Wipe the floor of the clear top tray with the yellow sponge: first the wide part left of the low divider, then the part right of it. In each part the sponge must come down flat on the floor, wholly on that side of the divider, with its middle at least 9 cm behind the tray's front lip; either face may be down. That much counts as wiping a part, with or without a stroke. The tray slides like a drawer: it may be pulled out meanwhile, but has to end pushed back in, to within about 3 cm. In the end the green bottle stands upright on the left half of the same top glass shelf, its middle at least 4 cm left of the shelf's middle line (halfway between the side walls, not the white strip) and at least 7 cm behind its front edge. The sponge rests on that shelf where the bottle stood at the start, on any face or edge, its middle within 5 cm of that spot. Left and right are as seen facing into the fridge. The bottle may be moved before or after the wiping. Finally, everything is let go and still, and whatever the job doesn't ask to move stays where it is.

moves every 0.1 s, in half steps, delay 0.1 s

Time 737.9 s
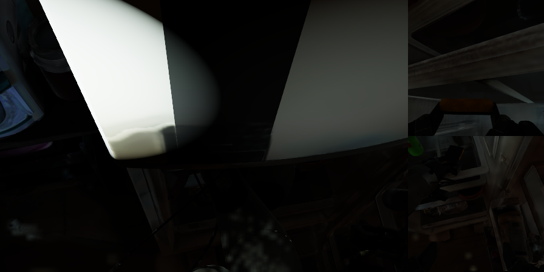C567 R577714299503588548600500493089e549701159 L555770389530549582406500534072e507686253

L502502500500502500505
hold
hold
hold
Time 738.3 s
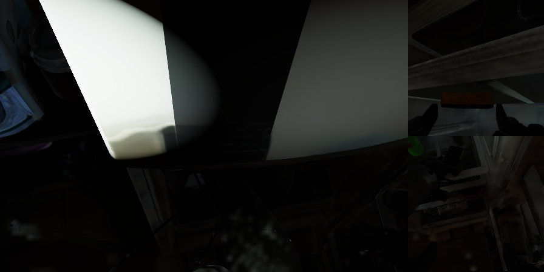C567 R577714299503588548600500493089e549701159 L555770389530549582406500534081e507686253

hold
hold
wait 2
L495474479
L487448454
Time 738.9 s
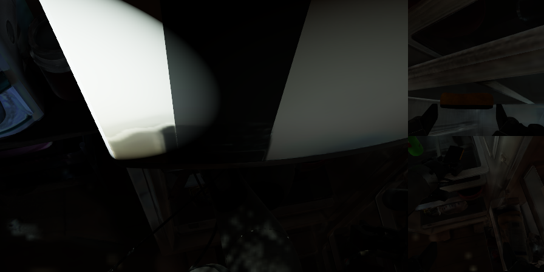C567 R577714299503588548600500493089e549701159 L555770389530549582406500534081e507685253

L481426428502500500500
L472412411
L474434425
L476462449
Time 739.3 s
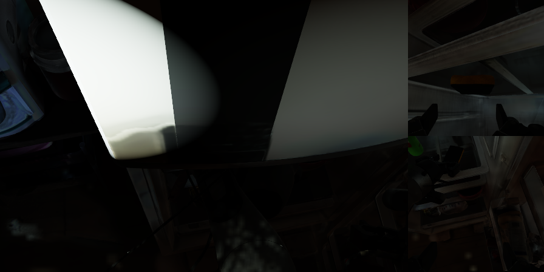C567 R577714299503588548600500493089e549701159 L554761382532548582407500536081e504679247

L478484475
L481492495502494502500
L486492502502494502500
L490490504504494501500
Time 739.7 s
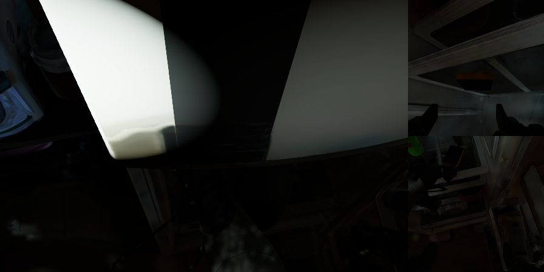C567 R577714299503588548600500493089e549701159 L552759377532549581407501537081e501674243

L494490503504494499500
L498494500
hold
hold
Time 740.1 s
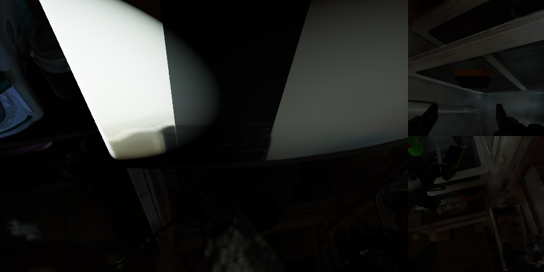C567 R577714299503588548600500493089e549701159 L551757376531549582406501535081e501674241

L499502506
L499502506
L499500506
L503500504
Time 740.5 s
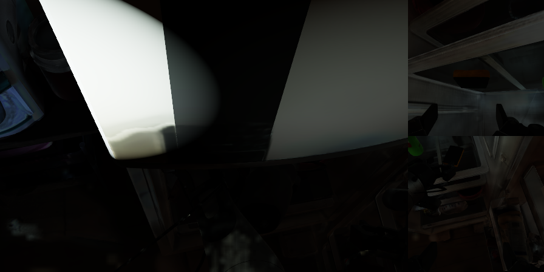C567 R577714299503588548600500493089e549701159 L551758377530548582406500534081e502675240

L504498501
L506498501
L506498501
L506498501
L504498501
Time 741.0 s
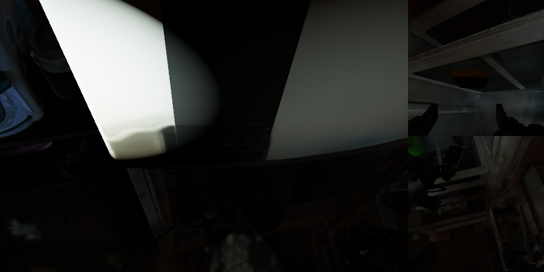C567 R577714299503588548600500493089e549701159 L551758377530548583406499534081e502676240

hold
hold
hold
hold
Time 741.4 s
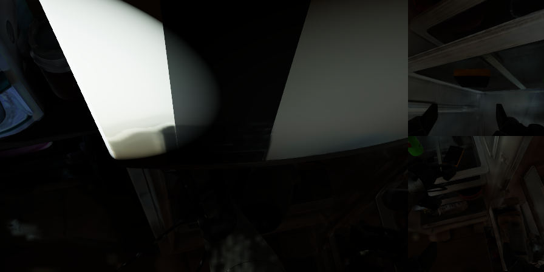C567 R577714299503588548600500493089e549701159 L551757377530548583406500534081e502676240

hold
hold
hold
hold
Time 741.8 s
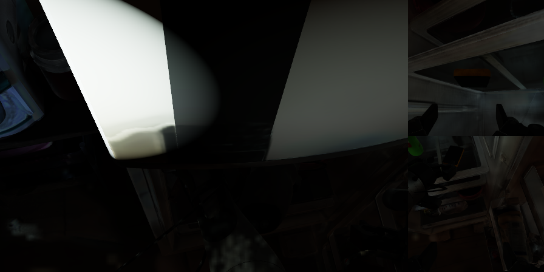C567 R577714299503588548600500493089e549701159 L551757377530548583406500534081e502676240

done
